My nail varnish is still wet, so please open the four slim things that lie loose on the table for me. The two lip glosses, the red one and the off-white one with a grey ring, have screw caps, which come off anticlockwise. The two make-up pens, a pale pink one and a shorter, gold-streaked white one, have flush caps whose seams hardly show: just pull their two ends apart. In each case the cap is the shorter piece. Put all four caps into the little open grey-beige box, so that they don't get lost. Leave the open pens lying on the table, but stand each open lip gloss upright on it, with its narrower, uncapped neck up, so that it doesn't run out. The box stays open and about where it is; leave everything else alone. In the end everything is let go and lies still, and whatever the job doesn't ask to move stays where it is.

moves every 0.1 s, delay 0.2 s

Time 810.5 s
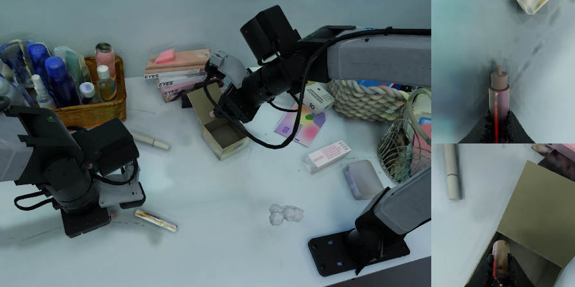C554 R520622356449584518545508589012 L464643301503600501542499409012

R516515493498500494490 L498497495498502503490
R516514493498500494490 L498497495498502503490
R516514493498500494490 L498498496
R514512494498500495490 L498498498
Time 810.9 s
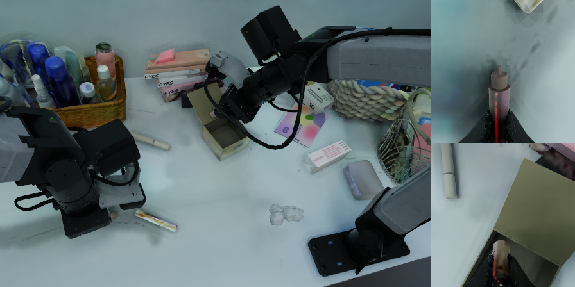C554 R520622356450585518545507589012 L464643301502600500541500409012

R510507495498500497490 L498499499
R506502496
R504500496
R503499496
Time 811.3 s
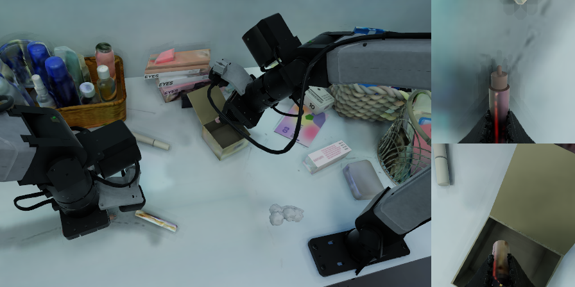C554 R523626355453587517545507589012 L464643300500600499540499409012

R502499497
R501499498
hold
hold
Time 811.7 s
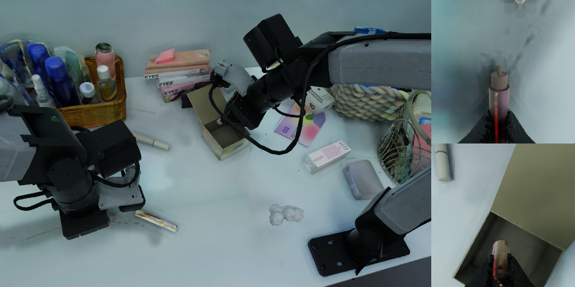C554 R524625354454587517545507589012 L464643300500600499540499409012

hold
R498505501 L501503501
R497511502 L501506501
R496515503 L501506501501500499525
R494517505 L501505501501500499525
R492517507 L501504501501500499519
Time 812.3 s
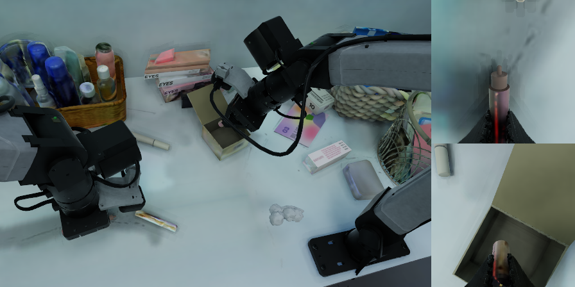C554 R525628353455588516546508589012 L463643300500600499540499409025

R492518507 L501504501
R492517507 L501496501501500499505
R492515507 L501488501501500499505
R492511507501500502514 L503475501501502498507
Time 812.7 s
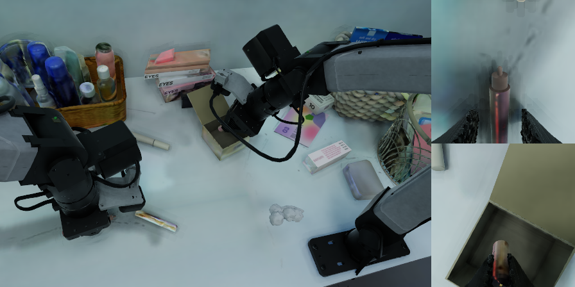C554 R525631353455588516546507589012 L463643300500600499540499409037

R493508506501500501513 L506463502501505497500
R493507505501500501511 L513465502501512496500
R494507505 L517471501500519494500
R495500504 L520479499500524493500
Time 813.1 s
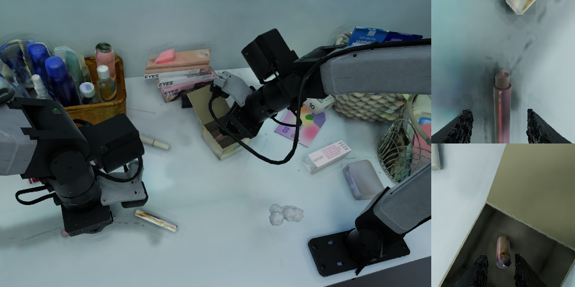C554 R525632354454587516545507589024 L467637302502600501535500406044

R496493504 L523486498499527493500
R499478502 L526491497498528493500
R501466502 L526496497497527493500
R501461502 L520499495496522495500
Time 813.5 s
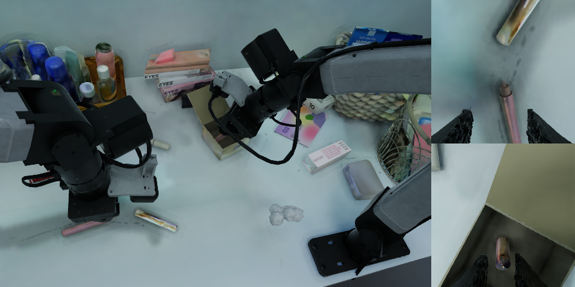C554 R525632354455588516546507589024 L472632305507600503515502401044

R501459502 L521499495496523494500
R502467500 L523497496496523493500
R502476499 L521497495496520494500
R501483499 L519499493496518494500
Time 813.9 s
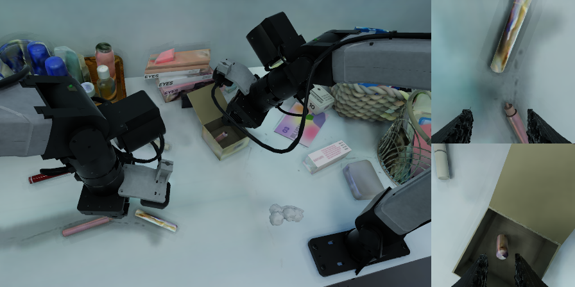C554 R525622354454587517546507588024 L478633306512599500491501400044

R500486500 L516501492496516495500
R498487501 L516501492496515495500
R497486503502499502500 L516500493496514495500
R496485503502499503500 L513499493496510496500
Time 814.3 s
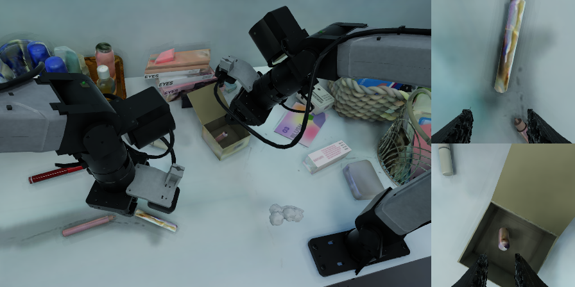C554 R526622353456588515546508588024 L482633307515599498476502403044

R496485503502499503500 L512501492496508496500
R496487503502499503500 L510503491496507497500
R497491501 L510506491495507497500
R498497499 L510504492496505497500
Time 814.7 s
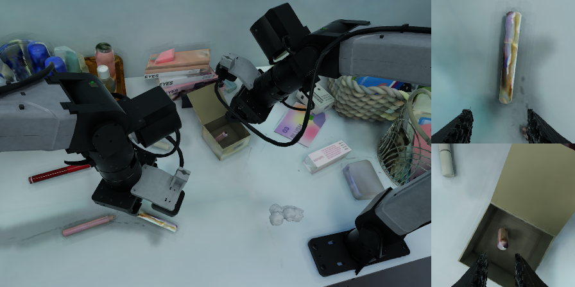C554 R526619355454587517546506589024 L484634307515599497469501405044

R499500498 L510501493496503496500
L509498494497502496500
L509498494497502496500
L509498494497502496500
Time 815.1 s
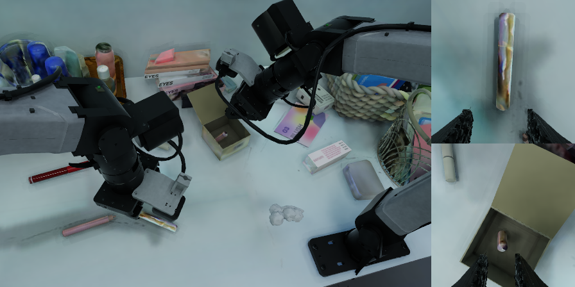C554 R526619354454587517545507589024 L484635306515599495467500406044

L509498494497502496500
L507498495497501497500
L505499497498501498500
L503500499
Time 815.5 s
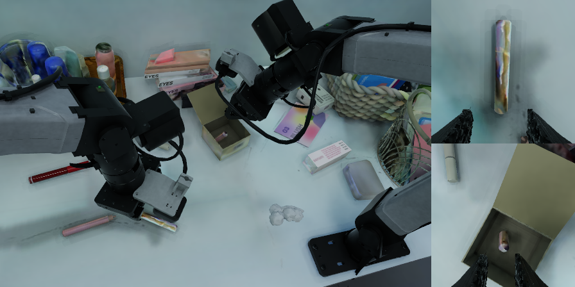C554 R526619354453587516545507589024 L486635305517598493466499406044

hold
hold
hold
hold
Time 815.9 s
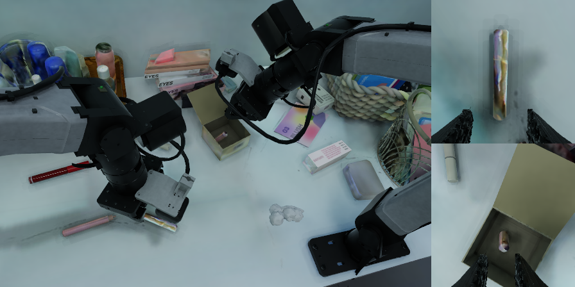C554 R526619354453587516545507589024 L487635305518598492465499406044

hold
L502509500
L505519499501501500500
L507524498
L507525498
R498501494499501502510 L503521498500500500496
R497501487497502505510 L501517500
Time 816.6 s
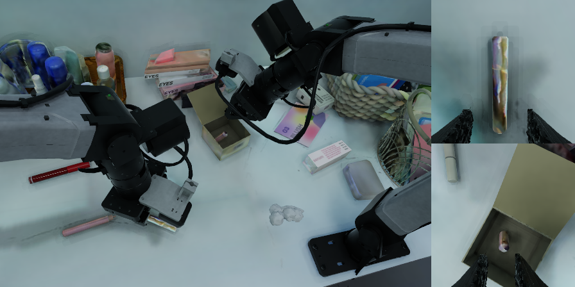C554 R526619354453587516545507589026 L489640304518598491464498407043

R494502473495504511507 L499513500500499500493
R493505462492506515500 L499511499500499500495
R490506455490507518500 L497509498500499501493
R486504458490508519500 L497508498500499501495
